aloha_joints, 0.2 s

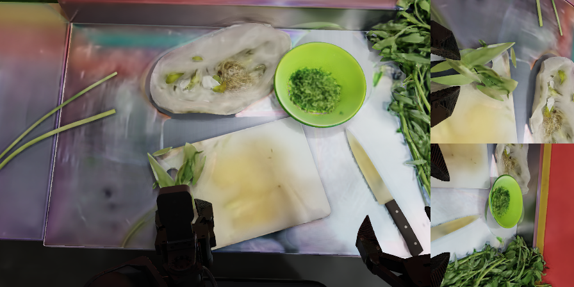R joints 57 -16 -1 -145 -10 25 -3, 283 -216 140, 82 13 -55, 17 -99 1, 95. L joints 22 27 -30 -129 54 33 65, 286 131 43, 58 9 -81, 17 -99 1, 39. Camera 172 71 890, 27 1 -96, 3 -100 0
[0.388, 0.474, -0.524, -2.260, 0.945, 0.584, 1.141, 0.42, 0.998, -0.271, -0.022, -2.527, -0.179, 0.442, -0.045, 1.00]

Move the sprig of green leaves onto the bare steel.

[0.418, 0.569, -0.444, -2.337, 1.009, 0.609, 1.108, 0.30, 0.981, -0.315, -0.014, -2.538, -0.184, 0.473, -0.037, 1.00]
